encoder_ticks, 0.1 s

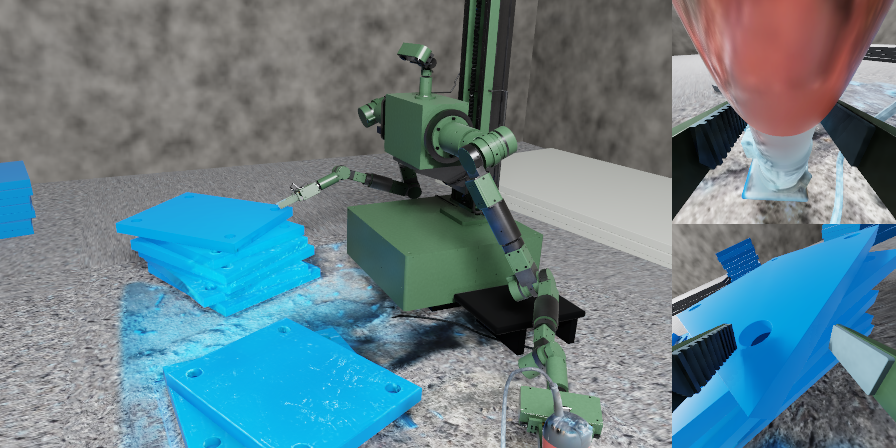R joints 70 -81 -74 -126 26 40 7, 397 -394 245, 93 1 -37, -11 -94 -31, 86. L joints -68 -67 41 -77 16 5 -49, 236 1047 167, 56 80 -23, 82 -57 0, 64. Camera 938 1742 965, -32 -88 -34, -94 34 0
2841,1123,1203,613,2344,2505,2129,86,1275,1289,2518,1175,2226,2110,1493,64

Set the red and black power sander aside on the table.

2841,1123,1203,613,2344,2505,2129,86,1259,1282,2514,1198,2236,2090,1503,23
